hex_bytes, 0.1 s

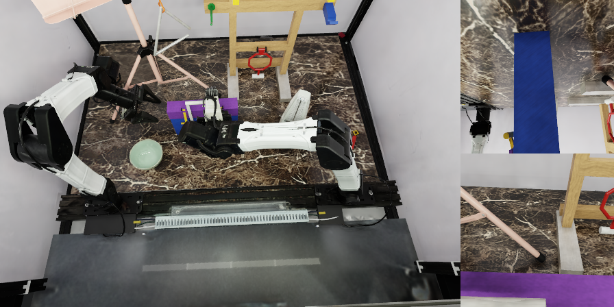R -56 693 449, -4 34 94, 100 -2 5, 10. L -264 747 472, 74 68 2, -1 -1 100, 70. Camera 878, -1 92 38, 100 1 0

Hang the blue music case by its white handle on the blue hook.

800800800800800800FFF800800800800800800446
